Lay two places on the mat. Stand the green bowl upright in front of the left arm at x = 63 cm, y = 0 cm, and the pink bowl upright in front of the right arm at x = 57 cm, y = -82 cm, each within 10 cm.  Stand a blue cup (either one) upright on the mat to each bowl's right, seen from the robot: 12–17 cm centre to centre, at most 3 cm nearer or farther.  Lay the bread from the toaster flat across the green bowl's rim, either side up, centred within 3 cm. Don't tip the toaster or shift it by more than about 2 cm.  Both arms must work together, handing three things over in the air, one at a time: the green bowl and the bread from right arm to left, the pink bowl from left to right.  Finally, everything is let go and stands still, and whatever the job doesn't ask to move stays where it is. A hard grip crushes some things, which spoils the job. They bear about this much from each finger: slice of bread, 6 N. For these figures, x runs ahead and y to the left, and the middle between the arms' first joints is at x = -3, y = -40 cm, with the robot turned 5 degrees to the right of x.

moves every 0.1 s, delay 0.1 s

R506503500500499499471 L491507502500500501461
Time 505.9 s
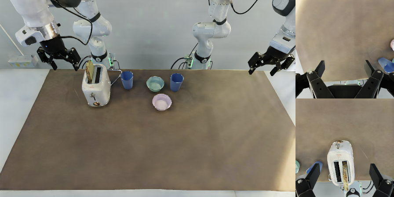C554 R413629380503600499400503505088e406582499 L621631380499600500400499508087e610584496

R512505501500499497471 L482514504500499502461
R521509501500498495471 L471522507500498504462
R528512501500498493488 L462528509499497505479
R533514500500497492500 L458530512499497506494
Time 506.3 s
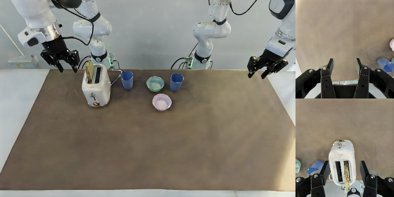C554 R415630381505600500400505504058e406582499 L617635380497600502400497507051e610584497

R535515501499497491500 L457530516498497506500
R536515501499497491500 L457529519498496507500
R536515502499497491500 L457528520498496507500
R535514503499497491500 L458528520498496507500
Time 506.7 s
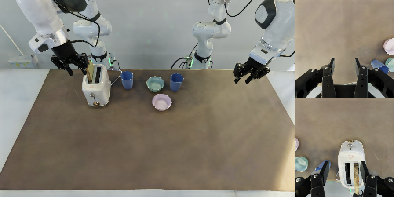C554 R426635381513599501401513501058e406582499 L604646381492600502401492505048e608583500

R535514503499497491500 L458528519498496506500
R534513503499497491500 L458528519498496506500
R534513503499497491500 L458528519498496506500
R532511503499496491500 L458528519498496507500
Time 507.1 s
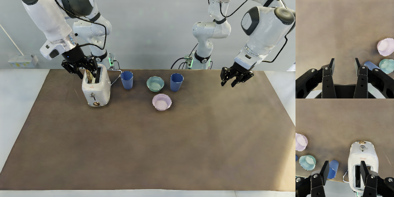C554 R435640381520598502402520499058e407582499 L592655384487599501401487503048e607583503

R530510503498496491500 L459527519498496507500
R526509503498496492500 L459527518499496506500
R523508502498497493500 L460526518499495506500
R521507503499497494500 L459526518499495506500
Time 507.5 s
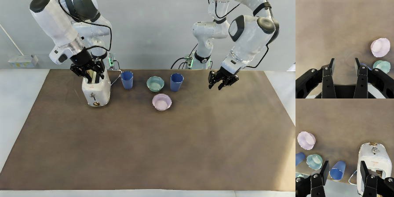C554 R443643382527596503404527497058e408582499 L581664387481598501402481501048e606583505

R520506502499497494500 L459526517498496507500
R518505502498497494500 L460526518498496507500
R517504501498498495500 L461526518498496506500
R515504500498498495500 L461526518498495506500
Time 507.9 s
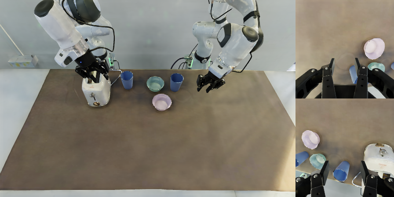C554 R446645382530595503405530496058e408582499 L570673389476597501403476500048e605583505

R514503501498498496500 L461525517499495506500
R513503501498498496500 L460525517499495506500
R512503501499498496500 L461526515499496506500
R512502501499498496500 L461527514499496506500
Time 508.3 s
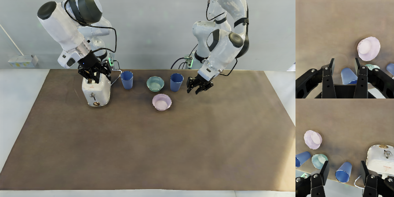C554 R449646382532595503405532495058e408582499 L558682394471596499404471497048e604583505

R511502500498498496500 L462528512499496506500
R512502499498498496500 L465526510500496505500
R512502499498498496500 L469524508500496505500
R512502500499498496500 L474520506500496504500
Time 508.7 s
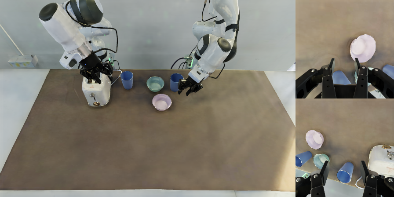C554 R451647383533594503406533495058e408582499 L548689397467594498406467496048e602583504

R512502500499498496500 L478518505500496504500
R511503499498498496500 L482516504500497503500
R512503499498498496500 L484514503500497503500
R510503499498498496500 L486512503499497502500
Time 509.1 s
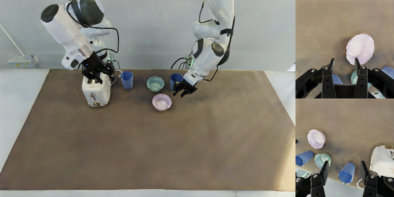C554 R453647383535594504407535495058e408582499 L542695398464593498407464494048e601584501

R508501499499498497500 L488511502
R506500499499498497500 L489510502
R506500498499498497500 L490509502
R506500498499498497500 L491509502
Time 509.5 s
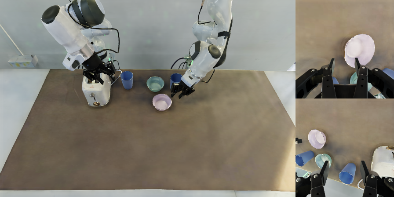C554 R454648383535593504407536494058e408582499 L540698398464593498407464494048e600584499

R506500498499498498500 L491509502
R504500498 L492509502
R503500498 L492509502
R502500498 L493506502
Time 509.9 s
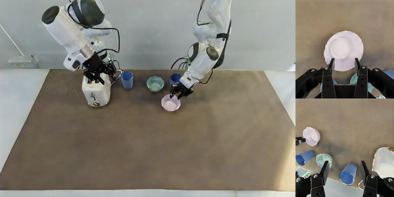C554 R455648383537593504407537492058e408582499 L539701398464593498407464493048e599584498

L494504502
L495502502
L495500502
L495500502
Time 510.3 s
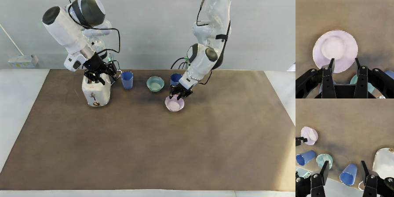C554 R455648383537593504408537492058e408582499 L539702398464593498407464493048e599585497

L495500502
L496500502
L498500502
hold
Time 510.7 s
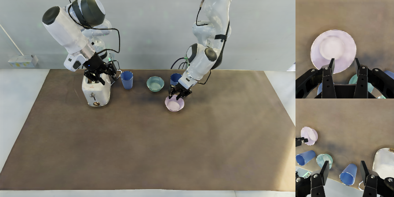C554 R455648383537593503408537492058e408582499 L537702398463593497407463492048e599585497

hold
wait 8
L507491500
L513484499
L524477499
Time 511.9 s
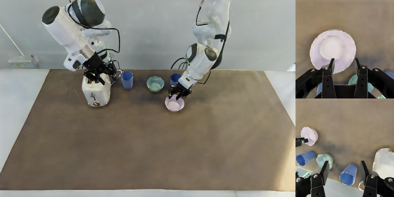C554 R455648382537593503408537492058e408582499 L538701398463593496408462492048e600584498

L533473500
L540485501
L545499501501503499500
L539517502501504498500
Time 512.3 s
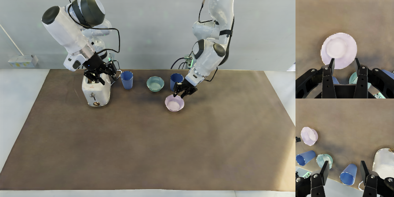C554 R455648382537593503408537492058e408582499 L547694396462592495408461490048e602583502

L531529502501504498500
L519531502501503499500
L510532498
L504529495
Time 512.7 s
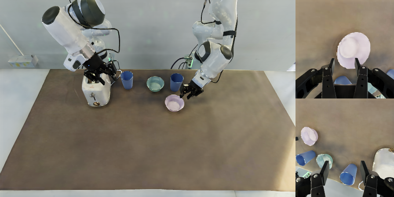C554 R455648382537593503408537492058e408582499 L554700398463593496408462490048e603583502

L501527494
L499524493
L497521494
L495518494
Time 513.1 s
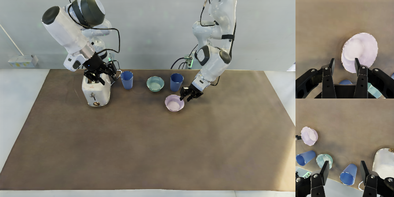C554 R455648382537593503408537492058e408582499 L555706398463593496408463490048e602584499

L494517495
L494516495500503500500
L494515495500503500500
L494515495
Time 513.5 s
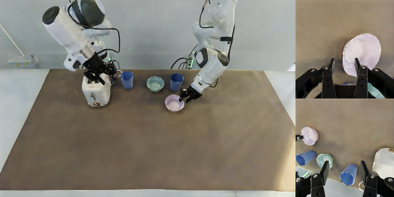C554 R455648382537593503408537492058e408582499 L554709398463593496408463490048e601584496

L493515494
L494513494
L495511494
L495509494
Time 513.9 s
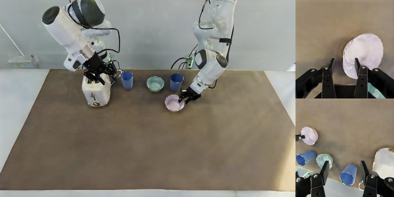C554 R455648382537593504408537492058e408582499 L553711398463593496408463490048e601585495

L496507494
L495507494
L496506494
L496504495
